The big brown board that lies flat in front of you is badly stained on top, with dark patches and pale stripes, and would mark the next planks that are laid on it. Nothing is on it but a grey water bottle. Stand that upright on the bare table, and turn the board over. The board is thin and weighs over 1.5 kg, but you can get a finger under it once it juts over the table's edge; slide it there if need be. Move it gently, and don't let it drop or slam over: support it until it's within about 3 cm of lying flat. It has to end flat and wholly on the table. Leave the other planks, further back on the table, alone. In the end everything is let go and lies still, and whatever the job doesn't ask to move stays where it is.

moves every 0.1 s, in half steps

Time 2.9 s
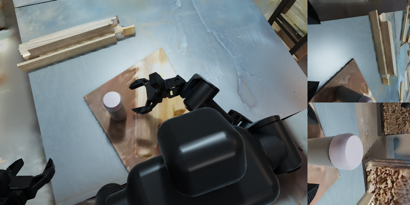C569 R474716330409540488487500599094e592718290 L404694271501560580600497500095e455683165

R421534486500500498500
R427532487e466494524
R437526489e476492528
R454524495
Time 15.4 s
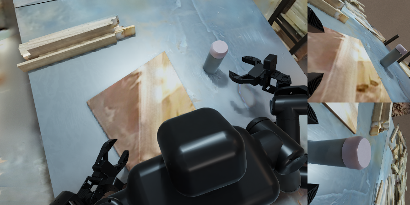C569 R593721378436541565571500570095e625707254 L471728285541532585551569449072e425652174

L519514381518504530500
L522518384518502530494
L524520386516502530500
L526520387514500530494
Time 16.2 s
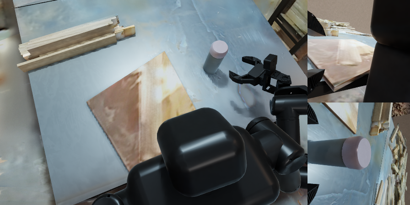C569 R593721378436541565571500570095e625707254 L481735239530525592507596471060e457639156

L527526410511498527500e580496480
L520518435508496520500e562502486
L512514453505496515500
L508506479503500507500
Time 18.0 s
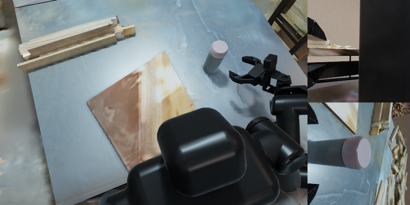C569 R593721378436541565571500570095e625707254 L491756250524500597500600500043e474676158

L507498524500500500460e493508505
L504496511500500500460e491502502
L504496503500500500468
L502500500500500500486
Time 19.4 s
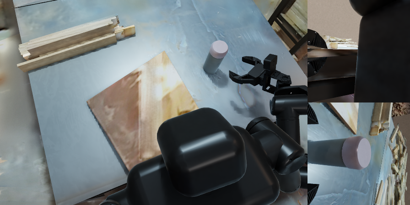C569 R593721378436541565571500570095e625707254 L492743253524509597505599490014e470662154

L497488505
L497490505
L499490506
L499490506
L499490506
L499492504
L500496502
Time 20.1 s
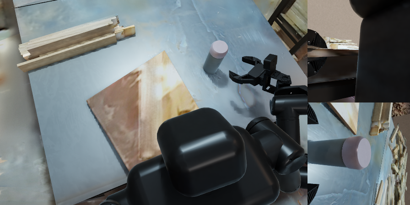C569 R593721378436541565571500570095e625707254 L492742254524508597505599491014e469661154

hold
hold
L498476508496502499490
L495454515493502496490
L490434531489504494490
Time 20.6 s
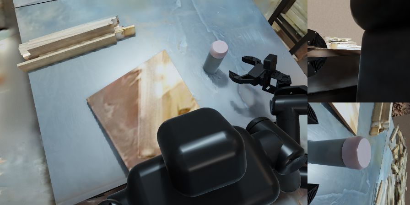C569 R593721378436541565571500570095e625707254 L491736256525511596507599487014e466656154

L486426540487504493490
L474416556485506495490
L468414565483506492490
L462414576485508493490
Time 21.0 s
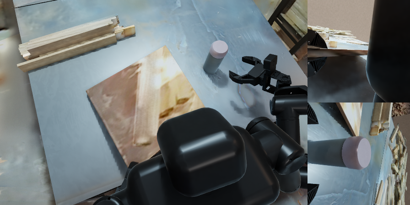C569 R593721378436541565571500570095e625707254 L485720268529520594513596475014e456644156

L461418578485510495490
L461422582487512495490
L461426582489512496490
L462432582488512498490
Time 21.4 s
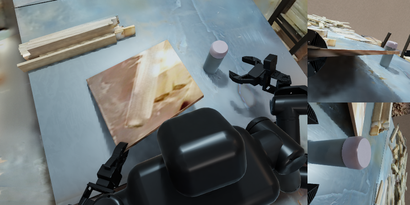C569 R593721378436541565571500570095e625707254 L477707283535528590518592465014e445640160

L462432586490512500490
L459430590490512500490
L456430593490510498490
L451432596488510498490
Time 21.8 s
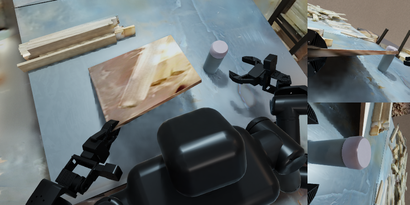C569 R593721378436541565571500570095e625707254 L469692302544536583520586453014e428647172

L449432598488510500490
L449428600488508500490
L447426599488506498490
L445422597486506497490
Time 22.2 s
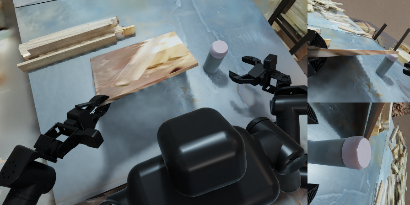C569 R593721378436541565571500570095e625707254 L461679321551543575520579441014e412649192

L445418597482504496490
L450410594481500494490
L455406591479498494490
L472398586475492491490
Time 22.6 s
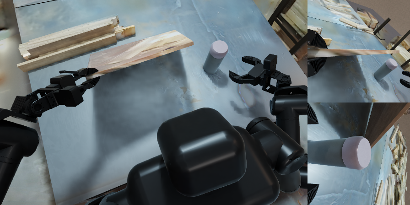C569 R593721378436541565571500570095e625707254 L455667336555551566522568430014e404646212

L491392584472486488490
L516392573472478488490
L530396563472472486490
L536406550473470484490
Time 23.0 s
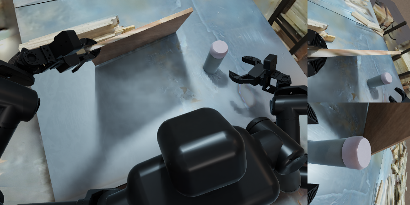C569 R593721378436541565571500570095e625707254 L459648352550562560543543421014e405632236

L533414546473468482490
L524426544475468481490
L515434544478466477490
L494444548477466473490
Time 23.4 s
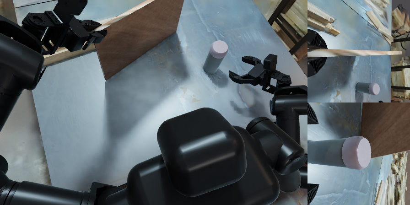C569 R593721378436541565571500570095e625707254 L464639360545568558565519426014e412620252

L477450550477468473490
L457464550478468469490
L445472548480468467490
L430488541481468463490
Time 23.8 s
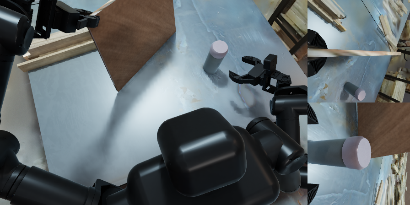C569 R593721378436541565571500570095e625707254 L458636368547569554580492441014e418615262

L426498534481468463490
L421516518481468461490
L423526508484468460490
L422544490484468458490
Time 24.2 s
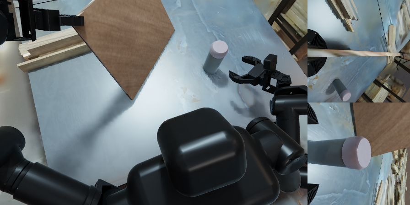C569 R593721378436541565571500570095e625707254 L446641371551566555585468459014e419618266

L424552480486470458490
L435564460489468457490e444560433
L445570448491468457490e440568404
L463578431494468462490
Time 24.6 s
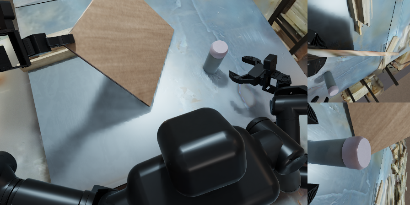C569 R593721378436541565571500570095e625707254 L434658361555556561578440485014e408632250

L482580421495468464490
L502578413497470465490
L512576415499472467490
L519576418500474469490
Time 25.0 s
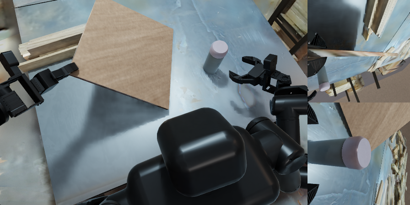C569 R593721378436541565571500570095e625707254 L434675345552547571565424502014e403645222

L521578419502476470490
L522582423506480473490
L519586428506482473490
L515592436506484473490
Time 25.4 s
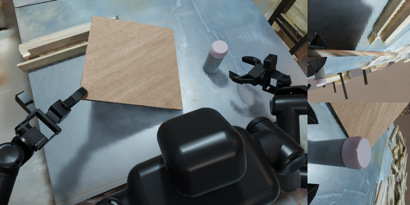C569 R593721378436541565571500570095e625707254 L439693330549536579550414508014e407649201

L513598439508484473490
L502606449508488473490
L492612458508490473490
L479612475507494475490
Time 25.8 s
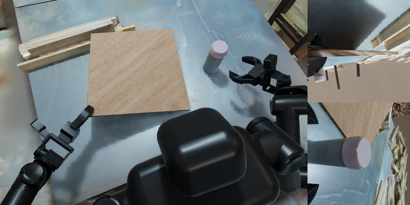C569 R593721378436541565571500570095e625707254 L440712321548524584536407506014e409650197

L471608484505496475490
L471594494500496482514
L474586497495496487500
L480566506482496498509
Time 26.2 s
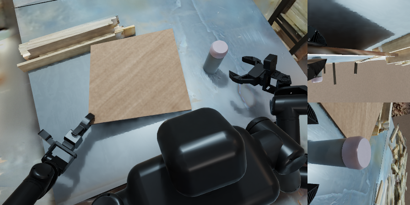C569 R593721378436541565571500570095e625707254 L436734319549521585523403511024e405656210

L487552512469494510500
L490530518470494514509
L495518523473494513509
L497516524478496510515
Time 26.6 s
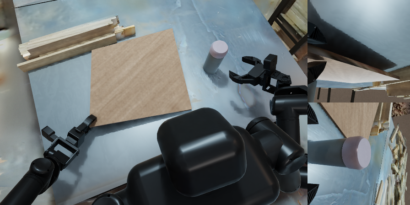C569 R593721378436541565571500570095e625707254 L435745319543545579530411534033e405656211

L499512524482498507510
L499510522489498504509
L498508518496498501505
L489500502
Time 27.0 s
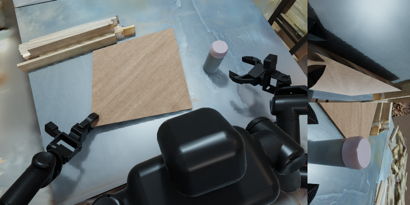C569 R593721378436541565571500570095e625707254 L437749321541555573533417545046e404657214

L479496485
L467494471
L465494464
L463494462
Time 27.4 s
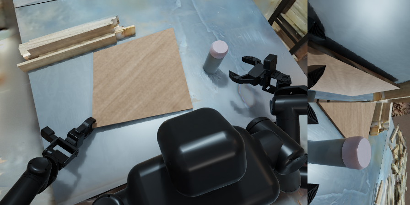C569 R593721378436541565571500570095e625707254 L433749315541555573533417544047e405655209

L463494462
L462474457
L459460453
L461442459502498500508
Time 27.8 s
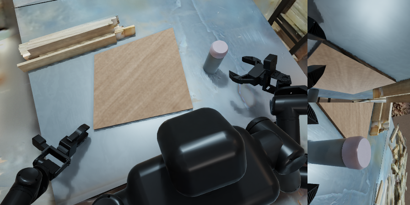C569 R593721378436541565571500570095e625707254 L428745307541555573532416544047e408653201

L468434467502498500508
L472444476502498502508
L477458483
L485478493
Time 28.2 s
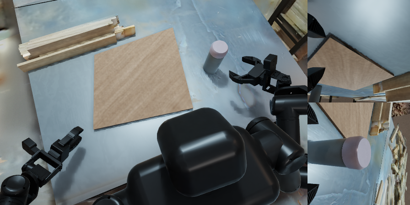C569 R593721378436541565571500570095e625707254 L425734301541555573533417544055e412649192

L486492499
L490498500
L490498500
L490498500
L490498500
L492498500
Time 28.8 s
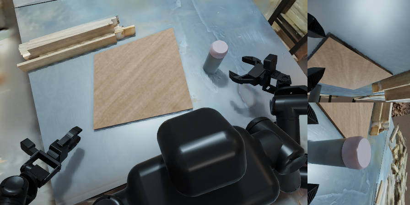C569 R593721378436541565571500570095e625707254 L424734301541555573533417544055e412649191

L494498501
hold
hold
hold
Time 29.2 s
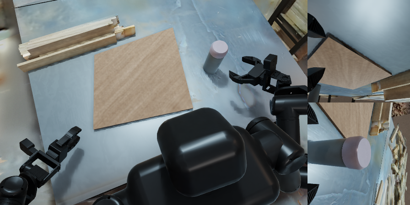C569 R593721378436541565571500570095e625707254 L423734301540555573533417544055e412649191

hold
hold
hold
hold
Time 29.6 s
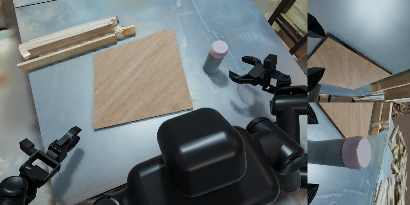C569 R593721378436541565571500570095e625707254 L423734301540555573533417544055e412649191

hold
hold
hold
hold
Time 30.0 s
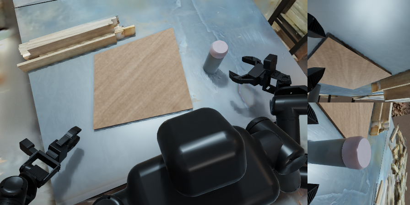C569 R593721378436541565571500570095e625707254 L423734301540555573533417544055e412649191

hold
hold
hold
hold
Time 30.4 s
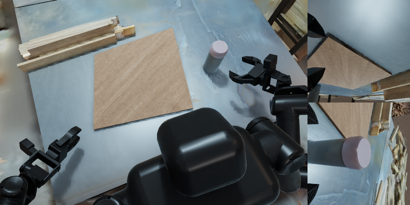C569 R593721378436541565571500570095e625707254 L423734301540555573533417544055e412649191

done
